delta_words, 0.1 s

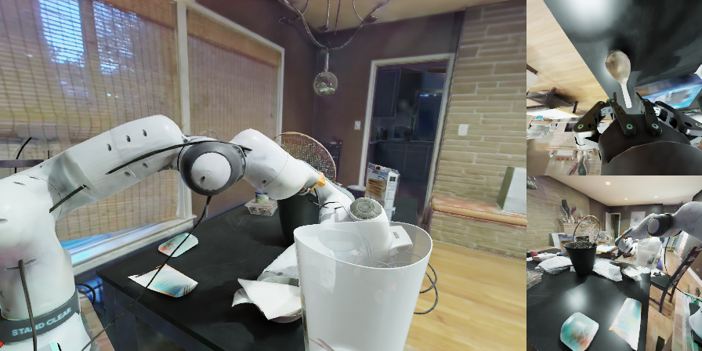R 394 475 729, 42 81 41, -69 -1 72, 45. Camera 530, 0 21 98, 100 -2 0

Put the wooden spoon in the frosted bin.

R right 12 down 22 away 10 cw 1
